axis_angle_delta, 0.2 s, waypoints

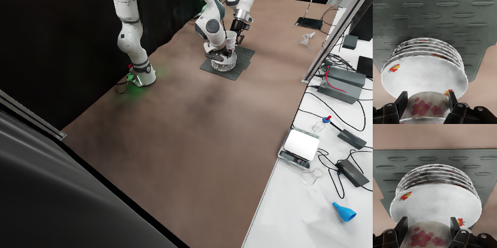R 442 -167 130, -1 57 -82, -100 0 2, 66. L 443 -79 139, -1 -56 -83, 100 -1 -1, 65. Camera 850 -1139 860, -36 42 -83, 83 55 -8

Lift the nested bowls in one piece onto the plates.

right position: -1.3 2.5 1.4; rotation: 0.95 -0.25 0.18 2.7; gripper: 6.5
left position: -1.2 -2.9 0.4; rotation: -0.83 -0.14 0.54 2.8; gripper: 6.5
